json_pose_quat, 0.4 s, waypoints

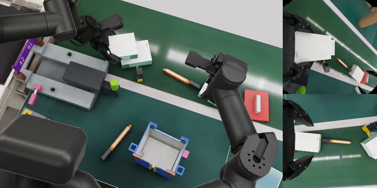R 558 -314 77, 10 8 -99, 99 -10 9, 108. L 575 67 84, 25 -42 -87, -87 -50 -1, 98. Camera 51 -217 1200, 32 11 -94, 34 -94 0
{"right": {"position": [0.558, -0.314, 0.077], "rotation": [0.005, 0.739, 0.670, 0.063], "gripper": 0.108}, "left": {"position": [0.575, 0.067, 0.084], "rotation": [0.124, 0.838, -0.484, 0.221], "gripper": 0.098}}

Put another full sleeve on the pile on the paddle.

{"right": {"position": [0.565, -0.335, 0.059], "rotation": [0.002, 0.773, 0.634, 0.001]}, "left": {"position": [0.575, 0.066, 0.084], "gripper": 0.093}}
